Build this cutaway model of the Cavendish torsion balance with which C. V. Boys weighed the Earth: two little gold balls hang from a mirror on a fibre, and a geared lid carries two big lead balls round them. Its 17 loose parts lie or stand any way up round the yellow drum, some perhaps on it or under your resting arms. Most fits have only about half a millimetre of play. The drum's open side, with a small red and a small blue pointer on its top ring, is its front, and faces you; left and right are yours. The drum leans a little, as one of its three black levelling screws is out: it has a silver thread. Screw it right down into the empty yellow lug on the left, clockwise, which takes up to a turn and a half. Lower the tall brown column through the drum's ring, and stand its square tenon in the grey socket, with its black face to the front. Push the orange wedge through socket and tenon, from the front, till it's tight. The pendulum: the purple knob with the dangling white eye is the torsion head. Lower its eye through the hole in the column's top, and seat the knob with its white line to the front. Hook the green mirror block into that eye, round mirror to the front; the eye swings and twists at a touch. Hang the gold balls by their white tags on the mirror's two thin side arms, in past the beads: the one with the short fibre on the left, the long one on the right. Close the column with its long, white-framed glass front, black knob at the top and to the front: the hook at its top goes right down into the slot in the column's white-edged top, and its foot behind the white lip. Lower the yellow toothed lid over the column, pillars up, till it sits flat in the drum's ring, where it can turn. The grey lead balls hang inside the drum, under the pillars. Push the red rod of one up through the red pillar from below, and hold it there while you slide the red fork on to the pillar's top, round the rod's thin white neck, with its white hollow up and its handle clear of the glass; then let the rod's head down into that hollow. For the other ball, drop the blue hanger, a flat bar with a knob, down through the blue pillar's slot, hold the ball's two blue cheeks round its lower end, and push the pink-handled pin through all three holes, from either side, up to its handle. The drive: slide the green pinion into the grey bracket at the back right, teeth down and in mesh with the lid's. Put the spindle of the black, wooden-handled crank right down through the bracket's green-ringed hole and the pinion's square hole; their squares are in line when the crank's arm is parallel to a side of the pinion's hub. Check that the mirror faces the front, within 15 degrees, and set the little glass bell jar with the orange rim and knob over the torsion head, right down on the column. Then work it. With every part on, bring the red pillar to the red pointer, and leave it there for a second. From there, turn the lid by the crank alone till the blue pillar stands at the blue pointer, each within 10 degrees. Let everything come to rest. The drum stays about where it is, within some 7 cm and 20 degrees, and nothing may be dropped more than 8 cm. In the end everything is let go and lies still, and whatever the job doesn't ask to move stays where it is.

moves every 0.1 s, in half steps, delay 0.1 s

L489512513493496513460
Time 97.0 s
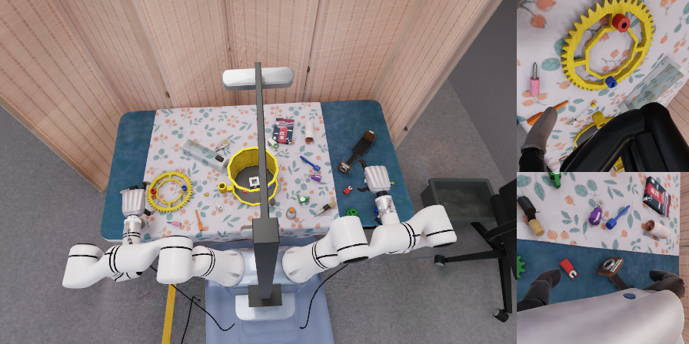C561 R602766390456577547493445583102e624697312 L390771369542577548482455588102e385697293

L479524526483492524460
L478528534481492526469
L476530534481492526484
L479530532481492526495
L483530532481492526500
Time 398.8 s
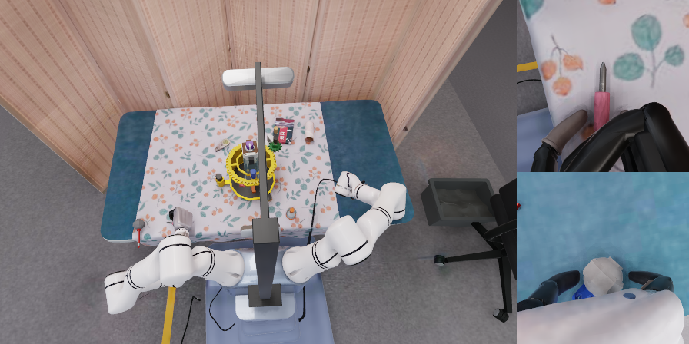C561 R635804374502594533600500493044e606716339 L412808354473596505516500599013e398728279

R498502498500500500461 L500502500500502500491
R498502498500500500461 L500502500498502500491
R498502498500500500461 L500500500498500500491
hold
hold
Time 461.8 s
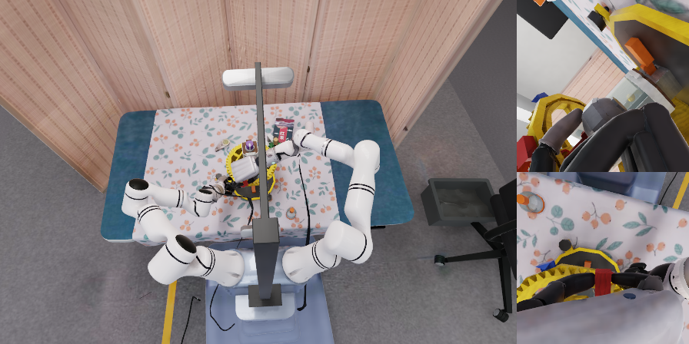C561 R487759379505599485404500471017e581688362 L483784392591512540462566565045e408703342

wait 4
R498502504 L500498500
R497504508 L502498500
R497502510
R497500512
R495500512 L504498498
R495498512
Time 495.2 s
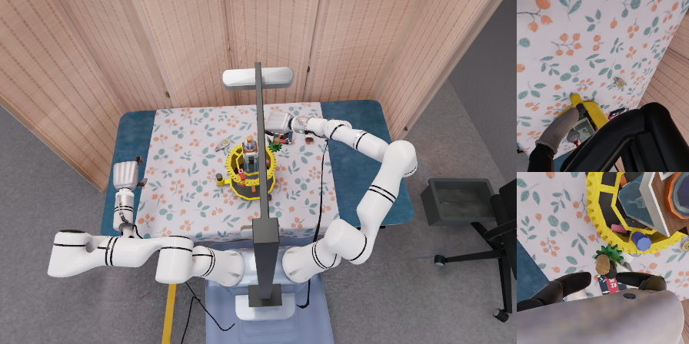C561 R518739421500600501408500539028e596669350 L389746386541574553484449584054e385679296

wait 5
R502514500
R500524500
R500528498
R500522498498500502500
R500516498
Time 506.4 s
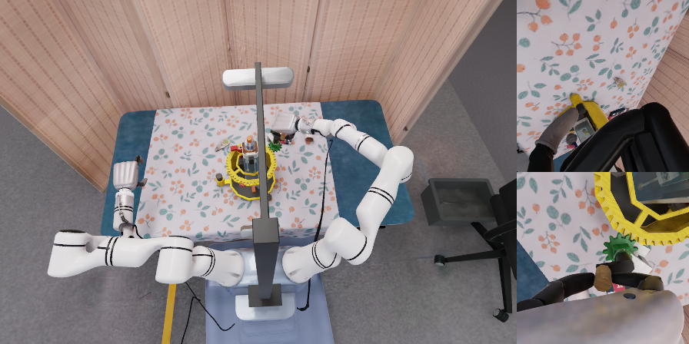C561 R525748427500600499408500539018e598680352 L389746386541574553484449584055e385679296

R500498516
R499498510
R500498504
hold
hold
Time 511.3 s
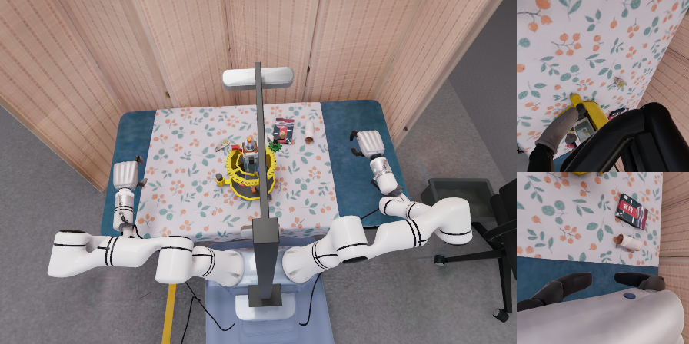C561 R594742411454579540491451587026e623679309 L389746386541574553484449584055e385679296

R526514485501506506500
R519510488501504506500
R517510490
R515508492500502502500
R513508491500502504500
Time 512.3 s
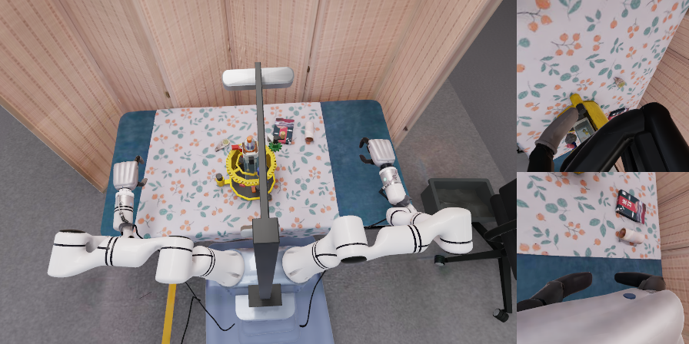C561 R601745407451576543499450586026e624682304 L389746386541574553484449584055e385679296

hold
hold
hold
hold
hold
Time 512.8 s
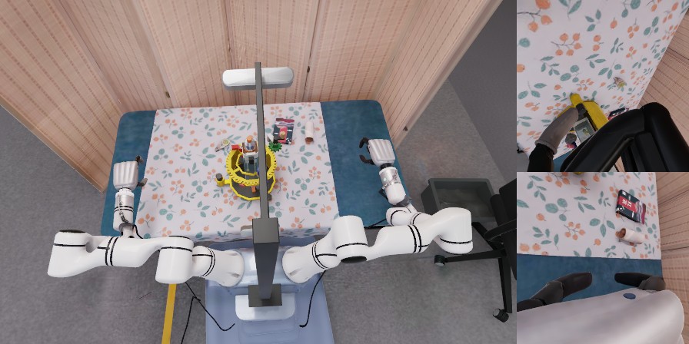C561 R601745406451575543499450586026e624682304 L389746386541574553484449584055e385679296

hold
hold
hold
hold
hold
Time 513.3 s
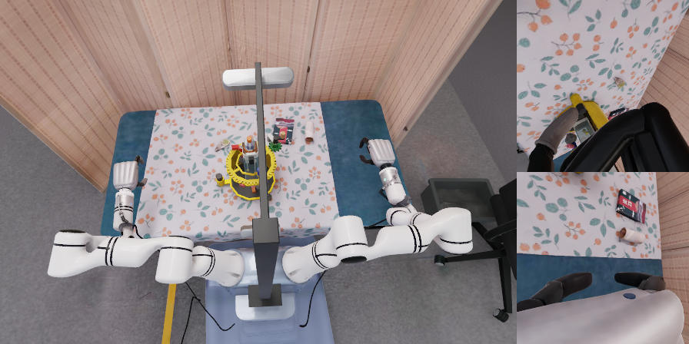C561 R601746406451576543499450586026e624682304 L389746386541574553484449584055e385679296

hold
hold
hold
hold
hold
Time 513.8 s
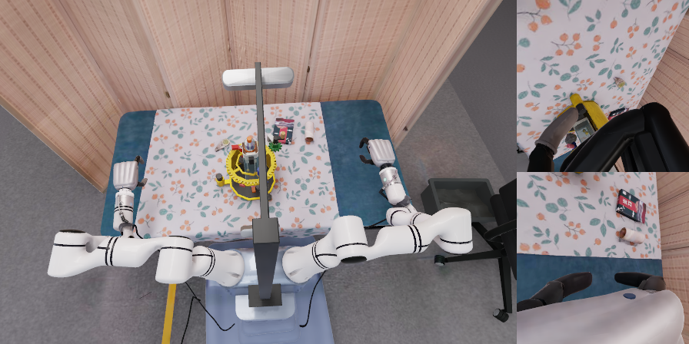C561 R601746406451576543499450586026e624682304 L389746386541574553484449584055e385679296

done
